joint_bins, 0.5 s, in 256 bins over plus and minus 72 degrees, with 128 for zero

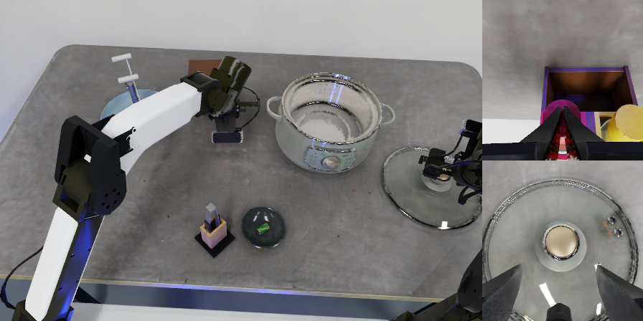R joints -28 87 59 -27 -4 -3, 354 -469 108, 51 -19 -84, -35 -94 0, 63. L joints -33 134 119 -40 -21 151, 530 31 104, 62 0 -78, -5 100 -3, 0. Camera -78 -30 726, 58 2 -81, 5 -100 1

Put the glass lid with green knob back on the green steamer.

128 128 128 128 128 128 185 129 133 137 125 129 129 0
